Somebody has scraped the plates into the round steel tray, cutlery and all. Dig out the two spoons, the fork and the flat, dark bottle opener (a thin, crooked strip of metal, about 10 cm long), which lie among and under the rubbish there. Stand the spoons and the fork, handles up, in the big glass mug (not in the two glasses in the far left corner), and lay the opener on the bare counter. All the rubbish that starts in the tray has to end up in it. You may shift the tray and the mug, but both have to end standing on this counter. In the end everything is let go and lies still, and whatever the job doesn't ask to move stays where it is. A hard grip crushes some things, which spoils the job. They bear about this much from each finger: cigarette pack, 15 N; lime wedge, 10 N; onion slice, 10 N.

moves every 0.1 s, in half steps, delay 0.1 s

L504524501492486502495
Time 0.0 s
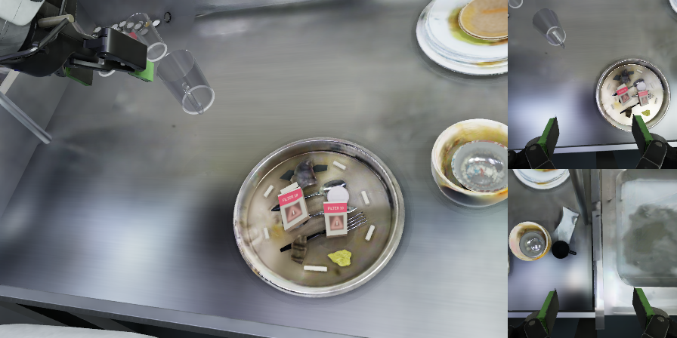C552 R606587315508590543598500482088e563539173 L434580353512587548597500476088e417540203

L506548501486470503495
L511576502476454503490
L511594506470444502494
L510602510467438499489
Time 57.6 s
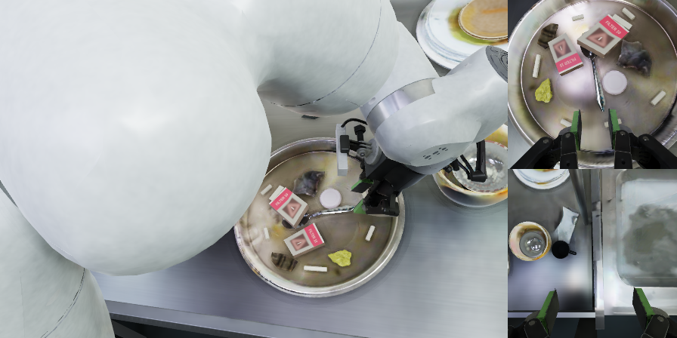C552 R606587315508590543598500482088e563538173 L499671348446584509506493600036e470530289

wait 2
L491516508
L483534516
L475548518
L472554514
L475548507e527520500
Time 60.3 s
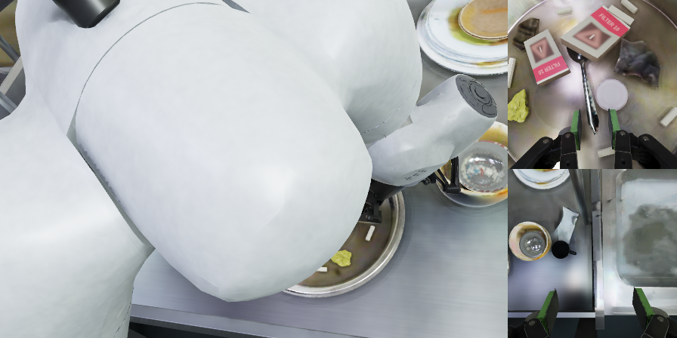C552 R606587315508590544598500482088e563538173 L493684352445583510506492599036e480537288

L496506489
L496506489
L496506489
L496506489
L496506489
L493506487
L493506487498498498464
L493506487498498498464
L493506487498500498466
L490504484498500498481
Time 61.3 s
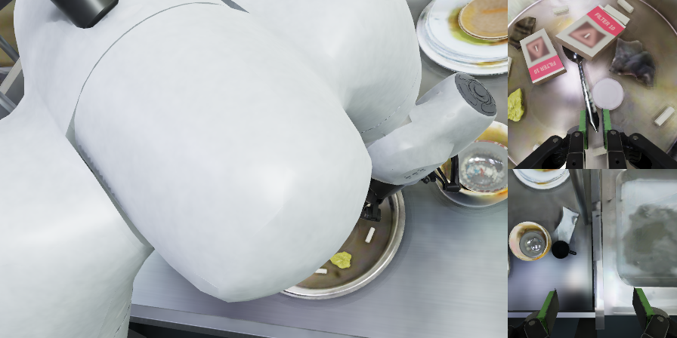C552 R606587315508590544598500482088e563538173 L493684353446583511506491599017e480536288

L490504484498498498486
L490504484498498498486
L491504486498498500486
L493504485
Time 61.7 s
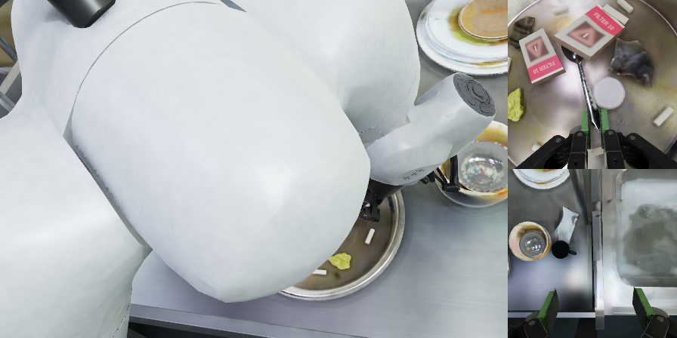C552 R606587315508590544598500482088e563538173 L493684352446584511506491599015e479536288

L493504485
L493504487
L493504487
L504490483496500491490
L516478480496500482490
L530464477496502470490e450452478
L539450479496502462490e433440476
L541434481497502458490
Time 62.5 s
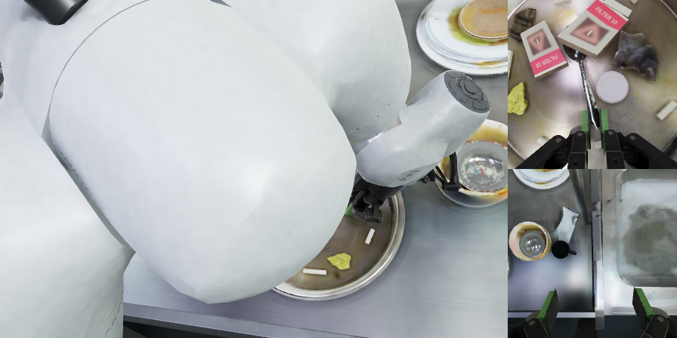C552 R606587315508590544598500482088e563538173 L496683351453588510506492600014e477534287

L540422479497502456490
L537410474497502456490
L535400472495502458490
L526398470495502468490
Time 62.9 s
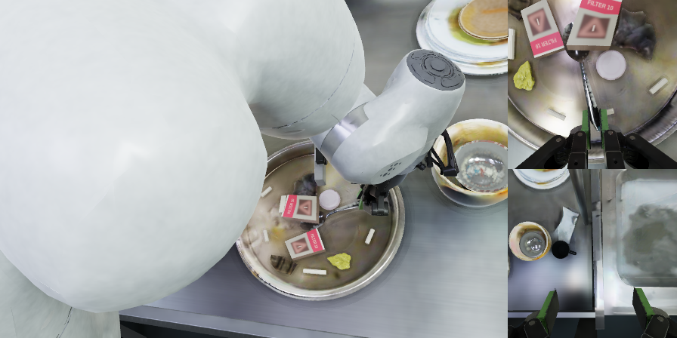C552 R606587315508590544598500482088e563538173 L502676349473596510506492599014e468526284

L522398471497502476490
L514422479497500486490
L507448484498500492490
L500468490
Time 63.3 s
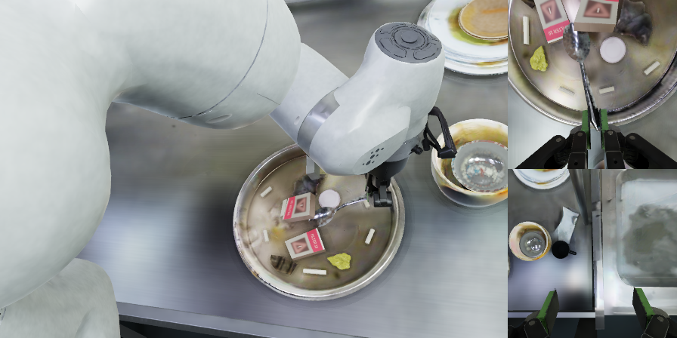C552 R606587315508590544598500482088e563538173 L506665346485598509505492600014e456520282

L496478493
L497480497
L500478498
L500478498
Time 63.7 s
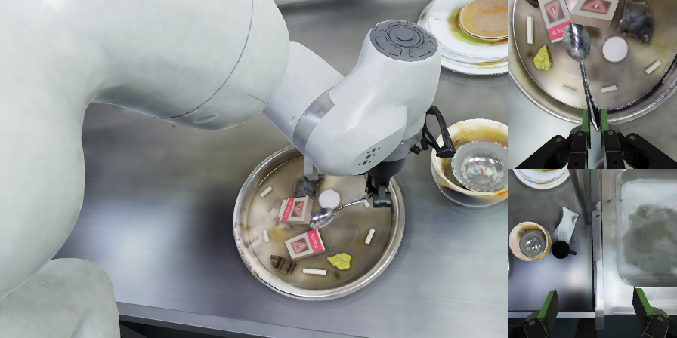C552 R606587315508590544598500482088e563538173 L506665345485599508505492600014e454519281

L500480500
L498486502
L497492505
L497500507
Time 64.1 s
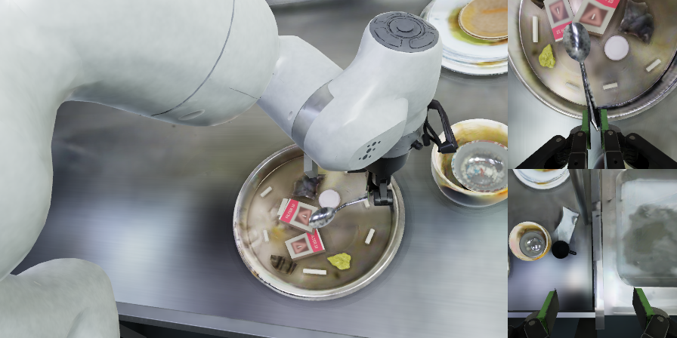C552 R606587315508590544598500482088e563538173 L506662345486599507505493600014e452518280

L497504505
L498504502
L500504502
L500504502
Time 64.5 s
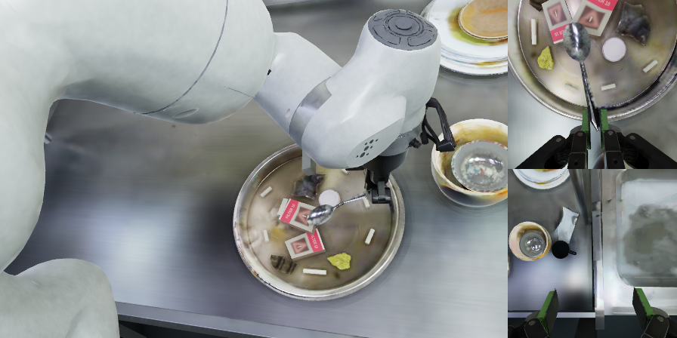C552 R606587315508590544598500482088e563538173 L506661345485599508506493600014e452518281

L500504500
L500504502
L500504502
L500504502
L500504502
L500504502
L492482512501498496490
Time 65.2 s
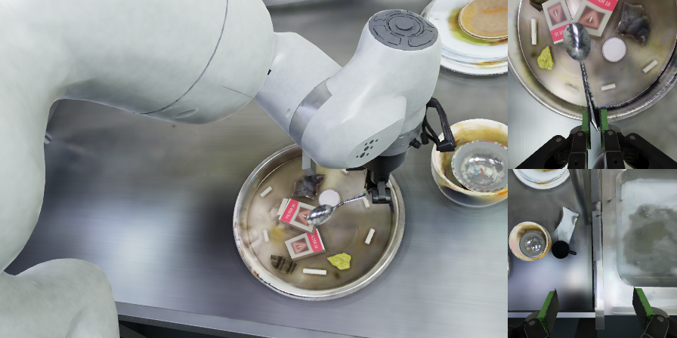C552 R606587315508590544598500482088e563538173 L506661345485599508505493600014e451518281

L482460522504496489490
L466416540508492478490
L452376551510490469490
L440344554512488459490
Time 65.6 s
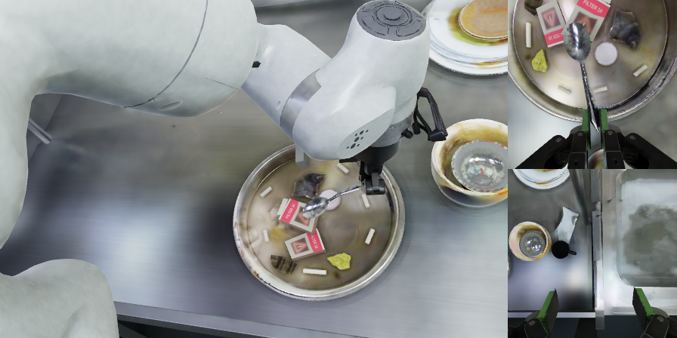C552 R606587315508590544598500482088e563538173 L503657350487599510503490599014e447517280

L432330547513488454490
L427332542512488452490
L427338540512490452490
L422350546513490454490
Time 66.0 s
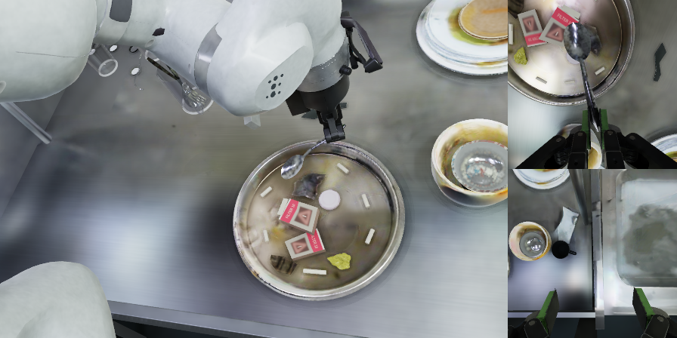C552 R606587315508590544598500482088e563538173 L494634363505598518490482598014e424513274

L418360555515490456490e358526418
L412376566517490455490e382528429
L410388575519488455490
L410404585520486453490
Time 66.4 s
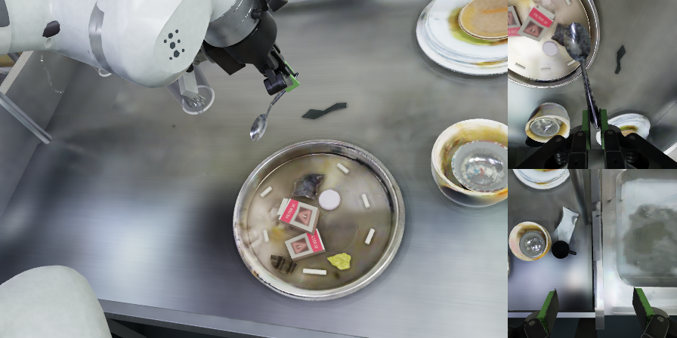C552 R606587315508590544598500482088e563538173 L479614375521594528478477595014e404515264

L410414593520486453490
L405430602522484452490
L403436611523484454490
L403448617523484454490
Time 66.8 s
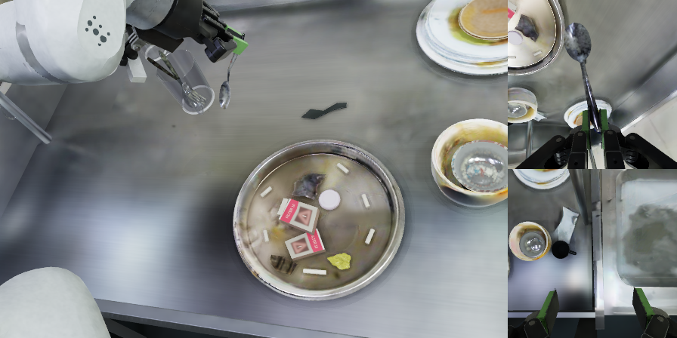C552 R606587315508590544598500482088e563538173 L462604390535584541463473589014e394519261

L406458623523484456490
L407466627523484456490e428544563
L407470629524484458490e421554568
L405472629526484458490
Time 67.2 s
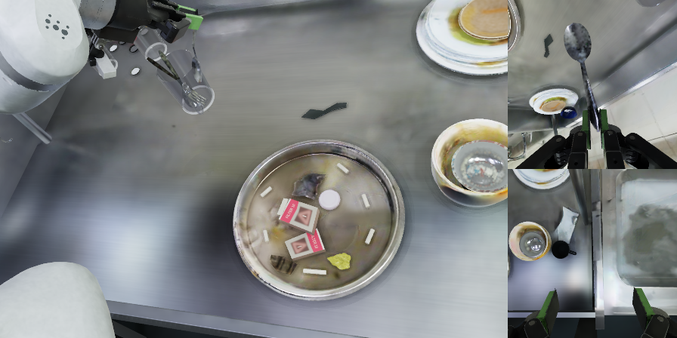C552 R606587315508590544598500482088e563538173 L443600408544572554448472581014e385524267

L404470631526482458490
L414476621521488465490
L422482611516494470490
L434502600514498479490
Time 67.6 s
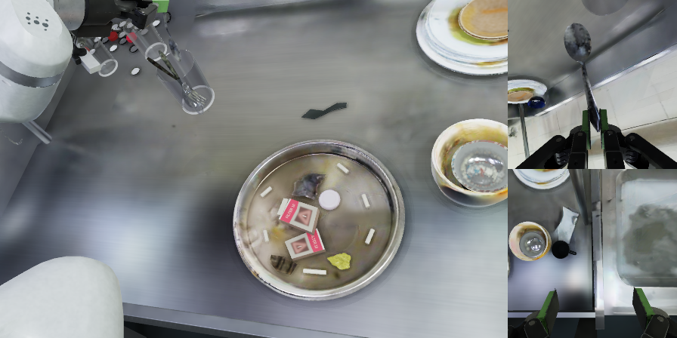C552 R606587315508590543598500482088e563538173 L427599425547561564436473572014e376531276

L443520594511502483490
L463554575508504488490
L483578561506506490490e462572570
L498596546506506490490
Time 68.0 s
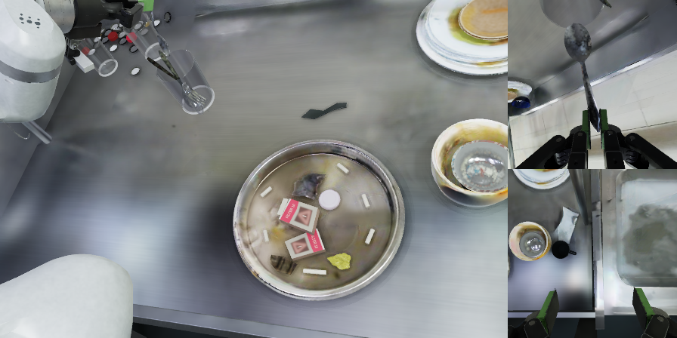C552 R606587315508590543598500482088e563538173 L417605436548558566434474570014e370539284

L506602540508504490490
L506600538510502490490
L506600538510500492490
L504588536510500492490
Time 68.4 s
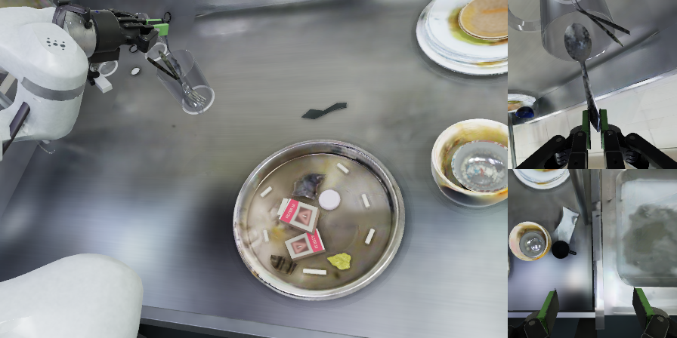C552 R606587315508590543598500482088e563538173 L417622438550558564435476572014e366547292

L502576536511498494490
L499560535511498496490
L499552535511498496490
L497530531512498497490
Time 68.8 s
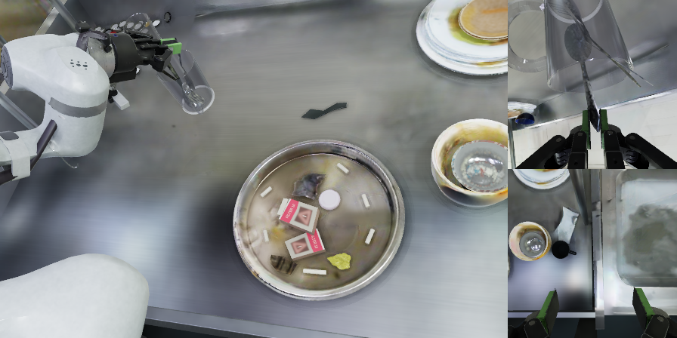C552 R606587315508590543598500482088e563538173 L418635439551557564435477572014e363555297

L496514528512498497490
L493502526510498500490
L493496524510498500490
L493496524511498502490
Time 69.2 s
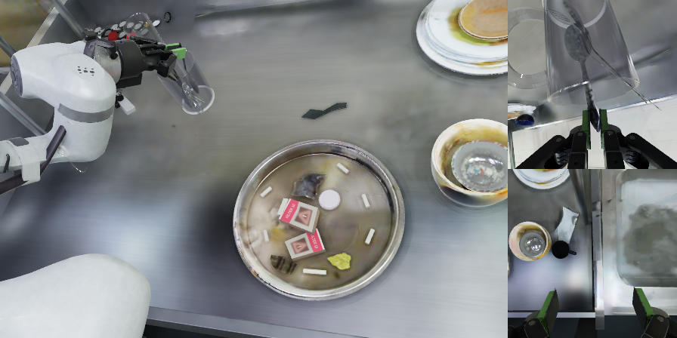C552 R606587315508590543598500482088e563538173 L418639440552556565434478572014e362559299

L494496522511498502490
L498498519508500500490
L499502515
L500502508
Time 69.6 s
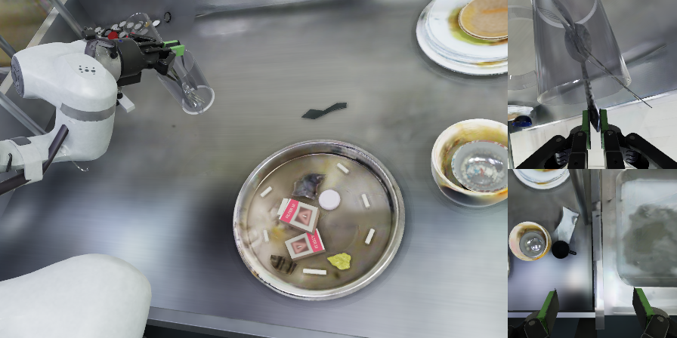C552 R606587315508590543598500482088e563538173 L417638442551554567434474571014e362560300

L499502504
hold
hold
L500496498
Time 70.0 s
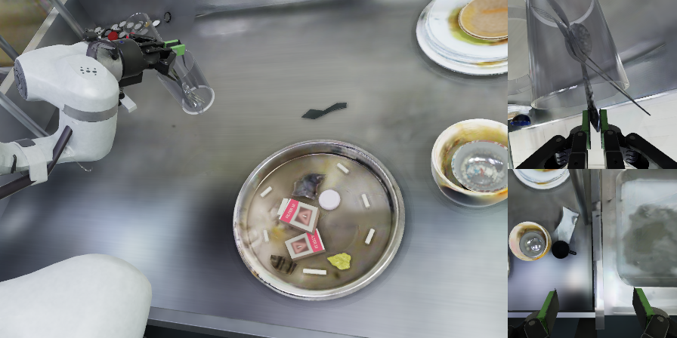C552 R606587315508590543598500482088e563538173 L417639443552553567434474571014e361563300

L500496498
L500496498
L500496498
L502496498
L502498498
L499498496
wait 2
L499500496498500500514
L499500496498500500513
L499500496498500500513
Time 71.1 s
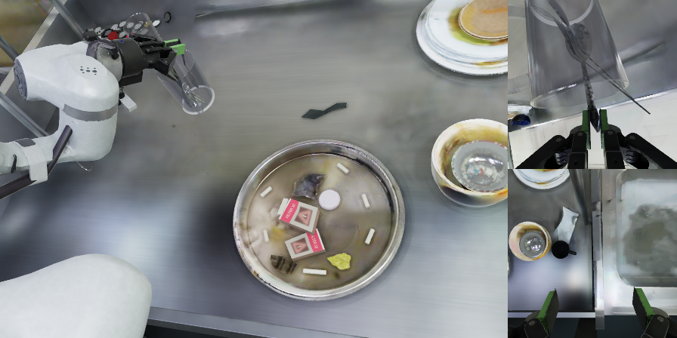C552 R606587315508590543598500482088e563538173 L417638443552553567434474571018e361562300

L499500496498500500506
L491486486
L482472475
L475450460498500500506
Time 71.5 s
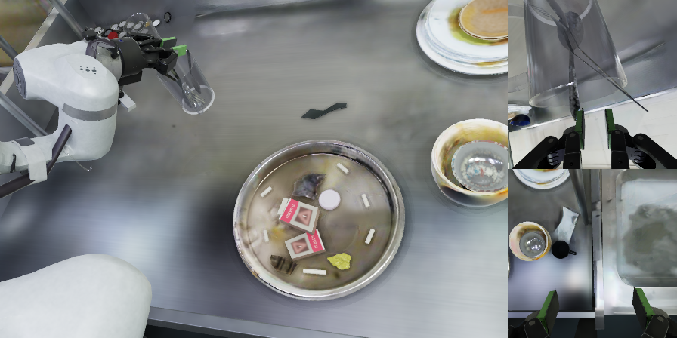C552 R606587315508590543598500482088e563538173 L417637443551553568434473570027e361562299

L472438445496500499506
L471416433494500499516
L472402426494500499511
L474394426492500500536
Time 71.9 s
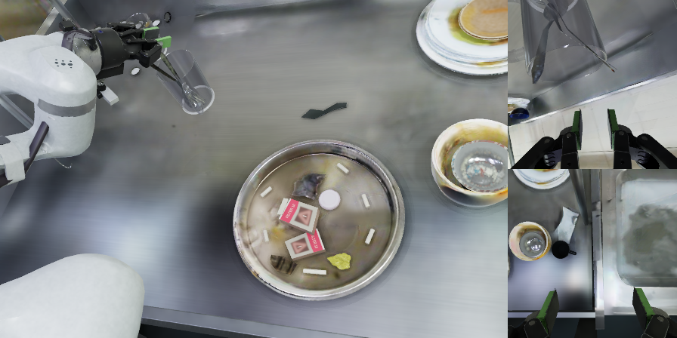C552 R606587315508590543598500482088e563538173 L412626440551551569434472570038e360556292

L476394427492500500526
L480416437492500500540
L484436446491498498536
L494470462491498498524
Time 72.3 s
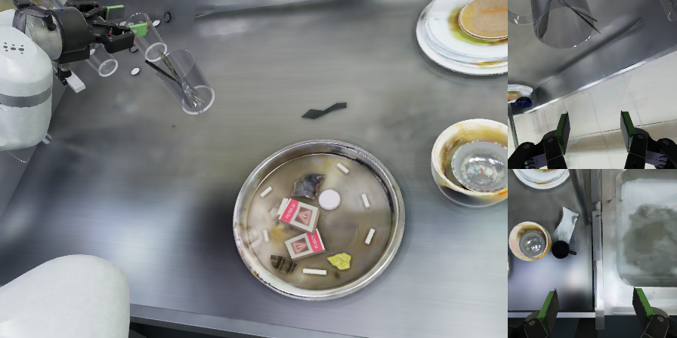C552 R606587315508590543598500482088e563538173 L407608432551552568435471570070e361547279

L501490475493498495512
L507504484495498495500
L508506488494498493500
L506504490494498493500
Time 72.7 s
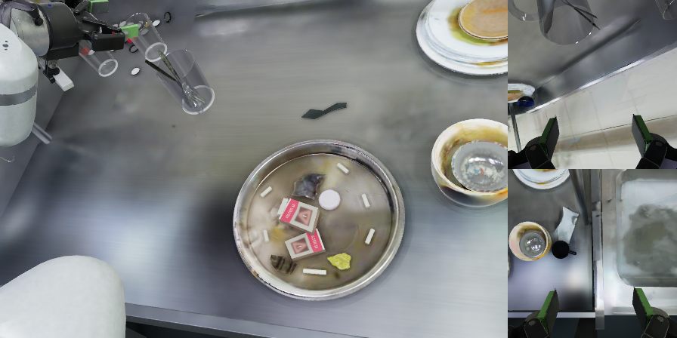C552 R606587315508590543598500482088e563538173 L406605429550554568435471571088e363544275

L504502491496498493500
L502502491
L501500494
L499500494e507490496
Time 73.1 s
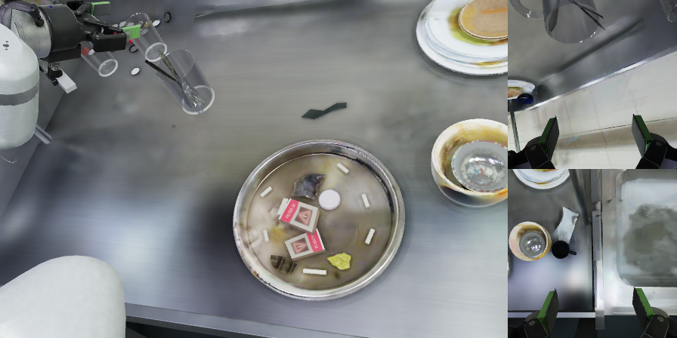C552 R606587315508590543598500482088e563538173 L407605428551553567434474570088e363544275

Le506492499
hold
hold
hold
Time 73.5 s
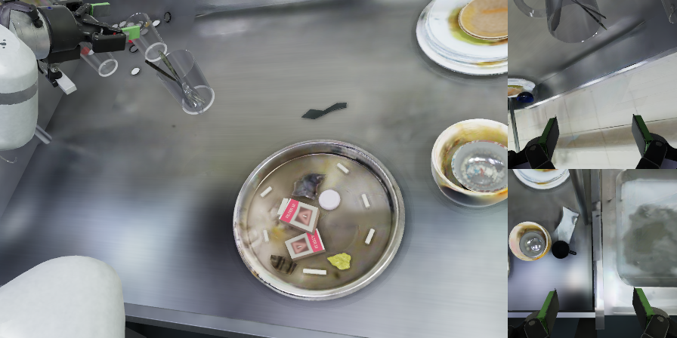C552 R606587315508590543598500482088e563538173 L407605428552553567433475570088e363543274

hold
hold
hold
hold
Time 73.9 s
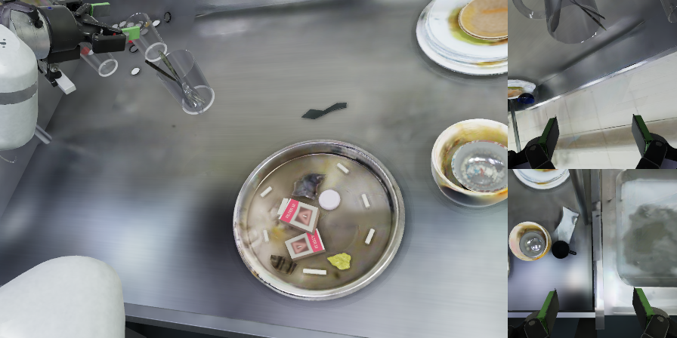C552 R606587315508590543598500482088e563538173 L407605428551553567434474571088e364543274

hold
hold
hold
hold
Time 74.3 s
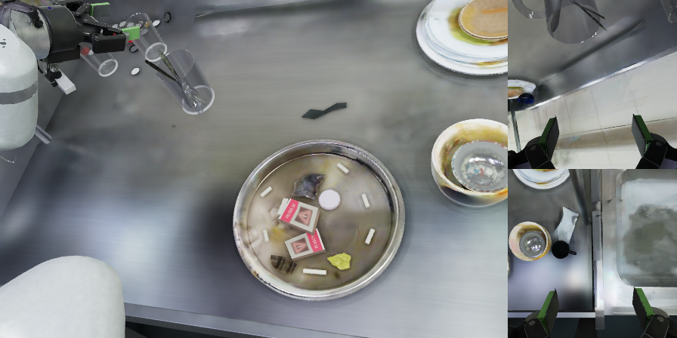C552 R606587315508590543598500482088e563538173 L407605428551553567434474571088e364543274

hold
hold
hold
hold
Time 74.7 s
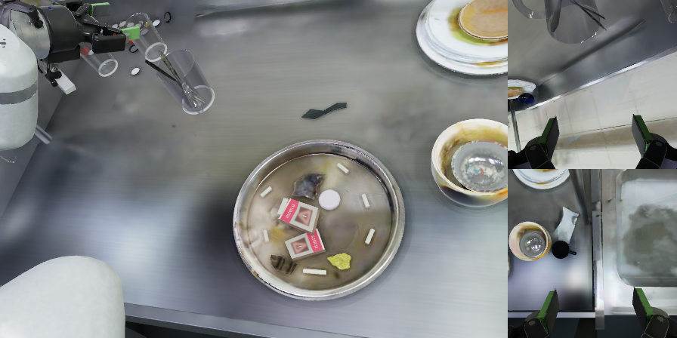C552 R606587315508590543598500482088e563538173 L407605428551553567434474571088e364543274

hold
hold
hold
hold
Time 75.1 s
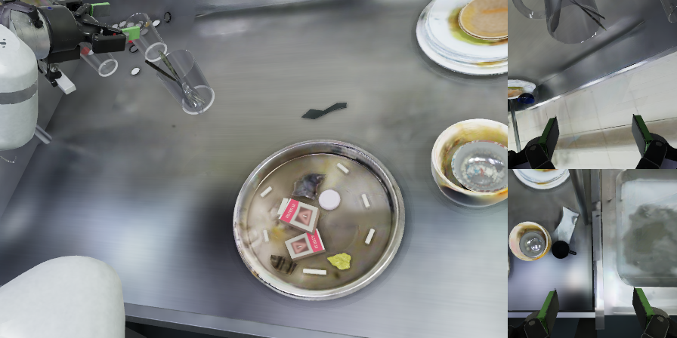C552 R606587315508590543598500482088e563538173 L407605428551553567434474571088e364543274

done
